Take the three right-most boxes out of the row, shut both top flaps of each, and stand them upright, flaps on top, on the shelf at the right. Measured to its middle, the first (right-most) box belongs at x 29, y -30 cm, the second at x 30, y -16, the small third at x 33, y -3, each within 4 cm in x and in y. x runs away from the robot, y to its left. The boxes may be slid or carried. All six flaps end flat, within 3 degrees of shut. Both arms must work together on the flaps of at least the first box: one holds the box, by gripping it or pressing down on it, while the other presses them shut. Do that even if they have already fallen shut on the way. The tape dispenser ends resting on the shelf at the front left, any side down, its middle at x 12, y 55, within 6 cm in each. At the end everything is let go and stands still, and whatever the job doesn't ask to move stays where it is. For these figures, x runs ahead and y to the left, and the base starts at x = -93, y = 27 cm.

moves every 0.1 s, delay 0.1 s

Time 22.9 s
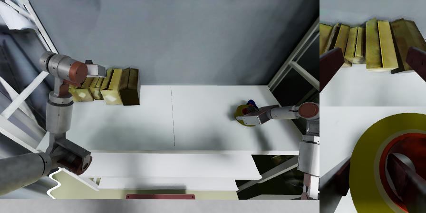C548 R615659373473581552590501544040e631645267 L419607405501566575600501498084e403627310 E500548

R500476500
R500476500
R500486500
R500496501
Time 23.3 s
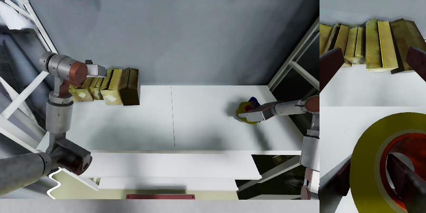C548 R614651372473581552590501544040e632643271 L419607405501566575600501498084e403627310 E500548

hold
hold
R486499499500497500490
R471498497500495500490
R453498495500492500490
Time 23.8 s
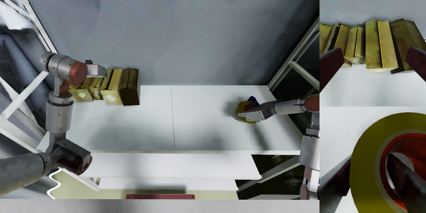C548 R611650372472581551589501547040e631643273 L419607405501566575600501498084e403627310 E500548

R441497494500489500490 Le491498501
R434496493500488500490 Le489498502
R432497493501489500490
R431497493501488500490
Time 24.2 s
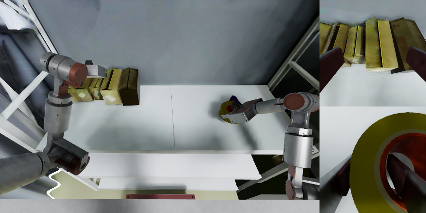C548 R585650369464581546580501560040e621644277 L418607405501567574600501498084e401627310 E500548

R430496493500488500490
R431496493500488500490 L501499503499497495500
R431497493500488500490 L503499505497493490500
R431497493501488500490 L505498507497492488500e507490508
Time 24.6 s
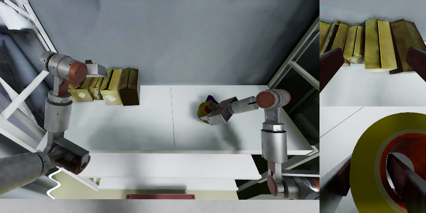C548 R555649367457581539568501573040e607644283 L419607406502568574600496502084e402626311 E500548

R431497493501488500490 L506498508497491487500e504490508
R430498493500489500490 L506498508496491487500
R429498492500490500490 L506497508496491486500
R430498492500491500490 L505498508496490486500
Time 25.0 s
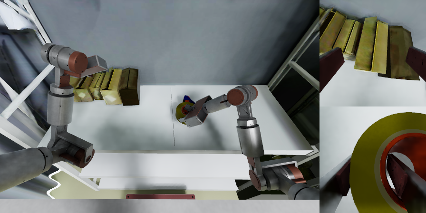C548 R525648364451581531555501583040e592642288 L421607409506571570596476516084e406622314 E500548

R431499493501491500490 L506498507496490487500e500490507
R429499493501491500490 L506498507496491486500e494491508
R431500493500492500490 L505498508497491487500
R430500493500492500490 L506498508497490487500
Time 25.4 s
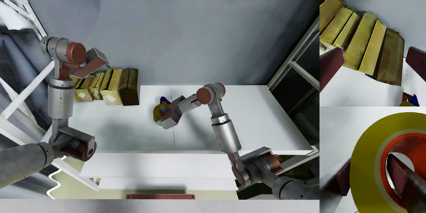C548 R495649362448581525544500590040e575636292 L424607412511574566585458532084e408618317 E500548

R430500494500492500490e469477514 L506498508496491486500e499491506
R431499493500492500490e471474516 L506497508496491486500e493491507
R432500493501492500490 L506497508496491487500
R434500494501492500490 L506498508496491487500
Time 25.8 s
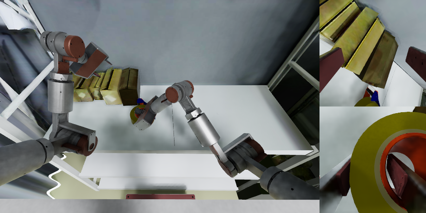C548 R466650359445582519533500594040e561627297 L426606415517575563569445548084e409615319 E500548

R436500494500492500490 L506498508497490487500e497494504
R452504494500494500490e486468520 L506498508497490487500e492495504
R469507497501496500490 L505498508496491487500
R485515499 L506498507496491486500
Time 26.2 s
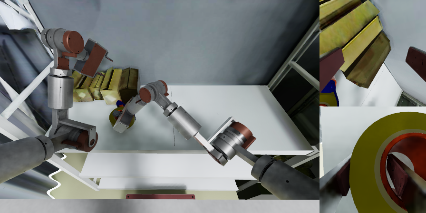C548 R443654350443581513523500597040e550618297 L428608411521575562550437559084e410615313 E500548

R497520501 L506498507497491486500e496497502
R499516500 L505499507497491487500e491498502
R500514500 L504500507496491487500
R500507500500500500532 L506499506496491486500
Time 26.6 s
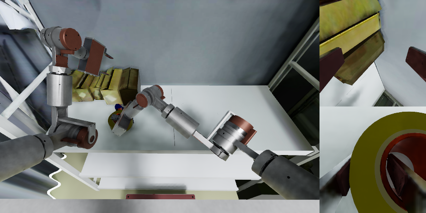C548 R439661350443581513522500598040e552615300 L430608415529573562523432570084e410614314 E500548

R500501500500500500532 L506499506496491486500e497500500
R500500500500500500525 L505500506496491487500e491501500
L504500506497491488500
L512506512498495493500
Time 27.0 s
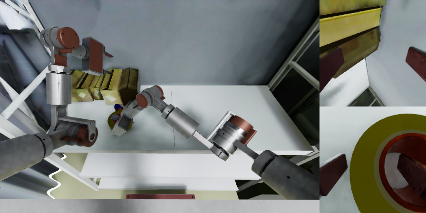C548 R439661351443581513521499598071e552615300 L432608418535570562498434575084e410613315 E500548

L520512518e494498502
L518514515e489501501
L513514511
L507508505
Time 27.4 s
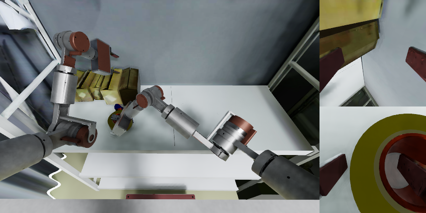C548 R439661351443581513521499598071e552615300 L439613424536569562494435576084e410613315 E500548

L502502501e496501500
hold
hold
hold
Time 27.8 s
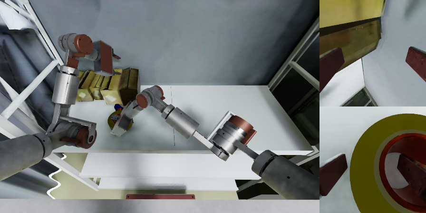C548 R439661351443581513521499598071e552615300 L441614425536570562494436576084e409613315 E500548

hold
R500489500 L503505509
R500478500 L505511518
R502469502 L506514520
R503464504 L507515521501500501500e489492506
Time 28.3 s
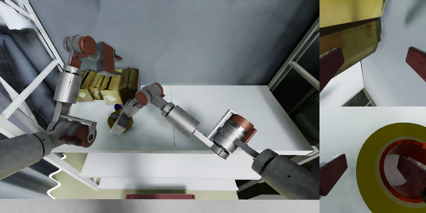C548 R439656350443581513521500598071e552614301 L442618430536570562493436576084e409612316 E500548

R511469511501504502492 L504515513e486497503
R519477518502508504492e515510501 L500513505
R530479528504512506500e523518500 L500513502
R538480535504515507500 L500513500
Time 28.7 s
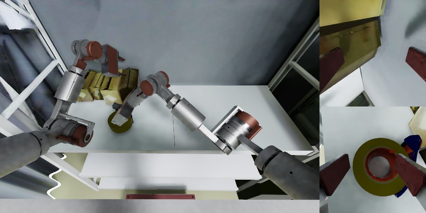C548 R445643357441578520530498595063e557613304 L444624435536569563494435576084e406611317 E500548

R544479540504516507500 L500507500e490502499
R546477542505516508500 Le488499501
R547477543505516508500 L498501500
R547477542504517508500e522513496
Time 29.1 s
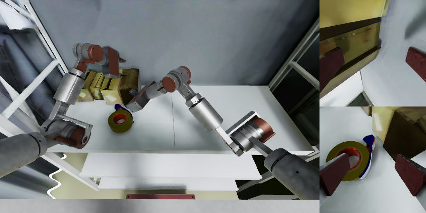C548 R461634371439570537549497587063e569620305 L444625435536568563493434575084e403612316 E500548

R544479539504516507500e516512494
R541481537504515507500
R532484528503511505500 Le491498501
R524489521502508504500 Le490498501
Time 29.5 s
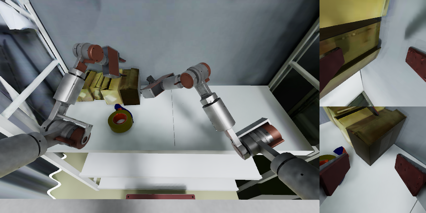C548 R482624390443560557570499571063e578624304 L444625435536568563494434575084e403612316 E500548

R511494511502504502500 L498501499
R503499502
Re496501497
Re496501497
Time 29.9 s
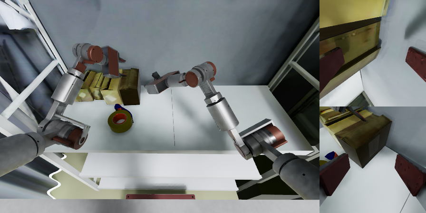C548 R486622394445557561574500567063e580625304 L444625435536568563493434575084e401611316 E500548

hold
hold
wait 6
L506501499
L512502498
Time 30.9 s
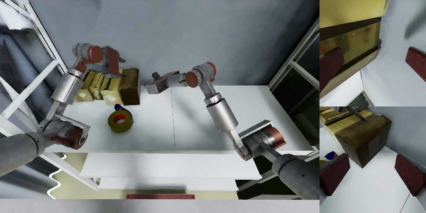C548 R486622394445557561574500567063e579625304 L444625435536568564494434575084e401611316 E500548

L514501498
L515500498
L514501498
L514501498e499497502
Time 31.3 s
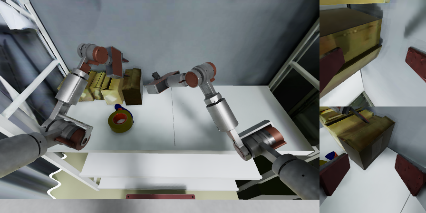C548 R486622394445557561574500567063e579625304 L449625435536569563494434575084e403611317 E500548

L509501499e494497502
L509500499
L513500498
L515501498
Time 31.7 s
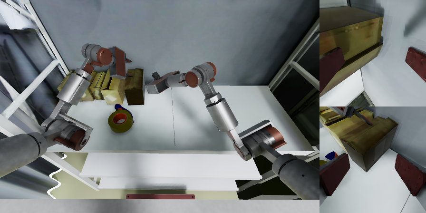C548 R486622394445557561574500567063e579625304 L454625434536569563494434575084e404611317 E500548

L514501498
L513501498e498496503
L512500498e495495503
L510500498
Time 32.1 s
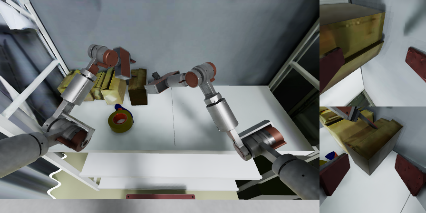C548 R486622394445557561574500567063e579625304 L460625433536568563494434575084e405610317 E500548

L509500499
L509501499
L508501499
L507500499e495495503
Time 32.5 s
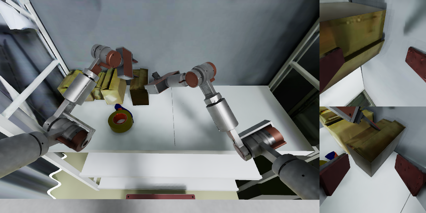C548 R486622394445557561574500567063e579625304 L464625433536569563494434575084e406609318 E500548

L507500499e493494504
L505500499
L505500499
L504501500
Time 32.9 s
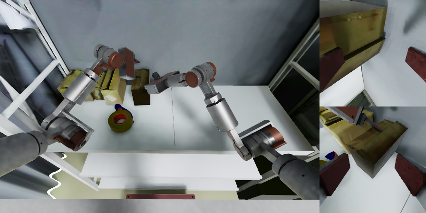C548 R486622394445557561574500567063e579625304 L466625432536569563494434575084e405608319 E500548

L504500500
L504500499e494495503
L504500499e492494504
L502500500
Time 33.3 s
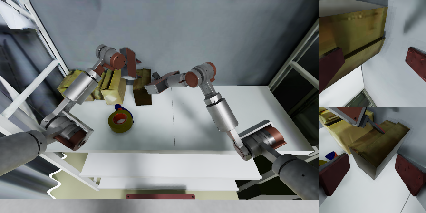C548 R486622394445557561574500567063e579625304 L469625432536569563494434575084e405607319 E500548

L503501499
L503500499
L502501500
L503501500
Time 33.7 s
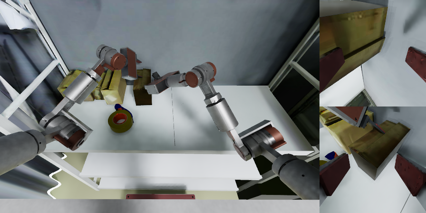C548 R486622394445557561574500567063e579625304 L469625432536569563494434575084e404607319 E500548

L503500499e495495503
L503500499e493494503
hold
L502500500
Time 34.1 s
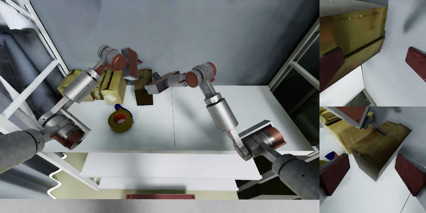C548 R486622394445557561574500567063e579625304 L471625432536569563494434575084e403606320 E500548

L503500500
L503501499
L502501499
Le496496502
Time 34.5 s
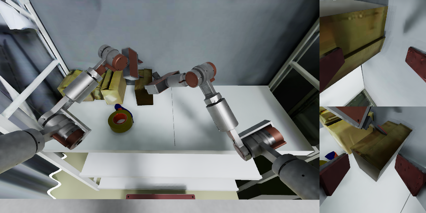C548 R486622394445557561574500567063e579625304 L471625432536569563494434575084e403605320 E500548

Le496496502
hold
hold
hold
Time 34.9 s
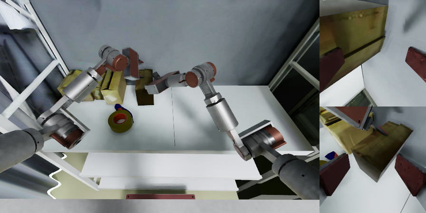C548 R486622394445557561574500567063e579625304 L472625432537568563494434575084e402605321 E500548

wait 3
R494502509
R488505517
R482509524
R479510529
R483510522
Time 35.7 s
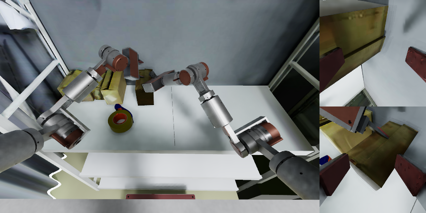C548 R481626402445557561574500567063e575622305 L472625432537569563494434575084e402605321 E500548

R488509513
R492511509
R494513506e490499496
R497511503e492502495
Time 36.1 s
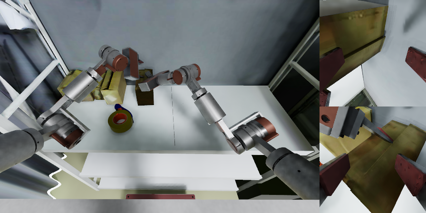C548 R476631408445557561574499567063e570618307 L472625432537569563494434575084e402605321 E500548

R499508501
R500504500
hold
hold
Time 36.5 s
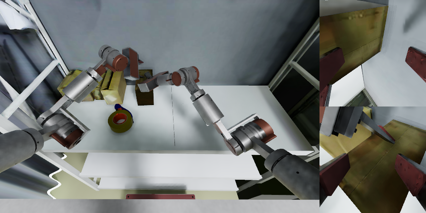C548 R475632409444556561574500567063e569619306 L472625432536569563494434575084e402605321 E500548

hold
hold
hold
L500501500
R501502500
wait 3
R501502499498500500500
R501502499
R500502500499500501500
hold
hold
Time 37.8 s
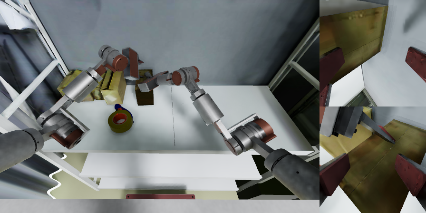C548 R475632409444556561574500568063e569619306 L472625432536569563494434575084e402604321 E500548

R501502499
hold
hold
L500500500
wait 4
R503491497 L498493499
R505482494 L497485498
R511480495500500498521 L489488493499498503500
R516482497500499495521 L482494488499495505500
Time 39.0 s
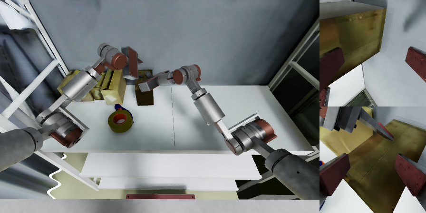C548 R476630407444558559573501568071e570618306 L470624430535570562494435576084e401604321 E500548

R525488499501498490506 L473498482499493508500
R532493501501497486500 L467501477499492510500
R536495503501496484500 L475509483499494508500
R537495503502496484500e506490508 L484516491499496505500
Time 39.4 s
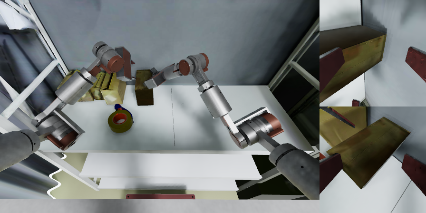C548 R488625406452566558570489570084e574614311 L459623423521574564494435576084e397606320 E500548

R537496503502497484500e504492505 L494527498
R537497502501497484500 L500537503
R538497502501497483500 L503537503
R538495503501497483500 L504534501
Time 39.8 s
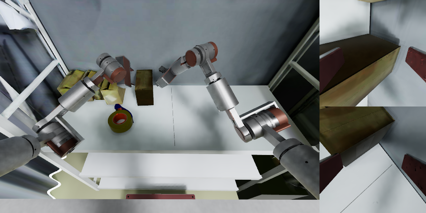C548 R504624407467575557560470574084e578610314 L456635422516575564494436576084e397612317 E500548

R537495503502496484500e502494503 L507529500e509515491
R538495503502496484500e500498500 L511525500500501500500e512512492
R537496502501497484500 L518519500500503500500
R536496502501497484500 L520513500
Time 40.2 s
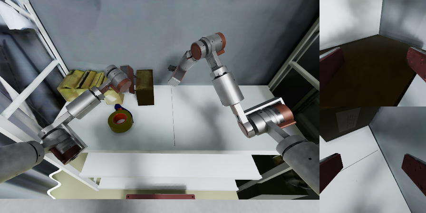C548 R518622408481580558548456576084e580607316 L459646422516575564494436577084e399617313 E500548

R538495503502497484500 L525509500500505498500
R538495502502497483500e503501499 L530506500500508496500
R538496502501497483500e501503498 L540503497500508495500
R536497502501497484500 L550500495500509494500
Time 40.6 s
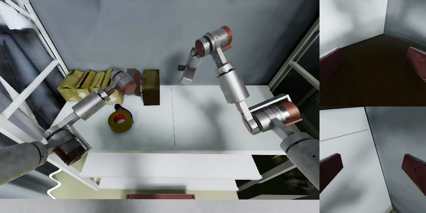C548 R537620410502580559528443577084e585605318 L472651422525574562499436577084e404618313 E500548

R537497502502497484500 L554499493500510492500
R538496502502496484500 L554498492500509490500
R533496502501497486500e503508496 L553499491500508490500
R529497502501498488500e497510494 L553499490500507491500
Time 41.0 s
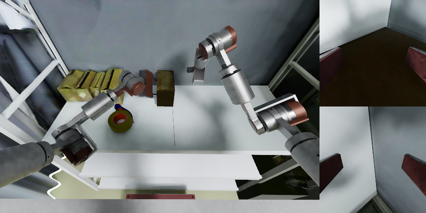C548 R553619410517577562509436577084e590606319 L495651419543570558502436577084e413616313 E500548

R515499500501499494500 L552498491500507492500e517491503
R503499500 L552499491500507492500e516488505
Re488505495 L541498493500506493500
Re484507494 L530498494500504495500
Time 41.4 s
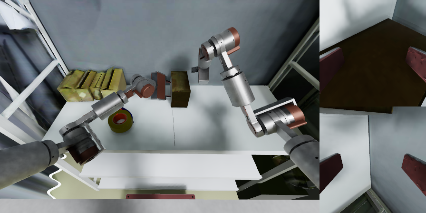C548 R558618411523574563502435576084e589608317 L517652415557564552502436577084e420614314 E500548

R498501499 L516498497
L504499499e498495503
Le496496503
hold
